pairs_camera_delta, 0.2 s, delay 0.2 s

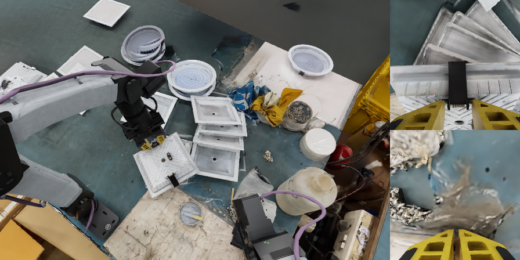R 145 279 621, 9 27 96, 92 34 -18, 4. L -115 37 648, 22 63 75, 87 -47 13, 23. Camera 689, 0 -45 -89

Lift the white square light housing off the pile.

R: position x=+0 y=-1 z=-1 rotation rx=-0.4 ry=-0.2 rz=+0.1 grip=+20 | L: position x=-1 y=+1 z=+0 rotation rx=-0.2 ry=-0.2 rz=+0.1 grip=-23
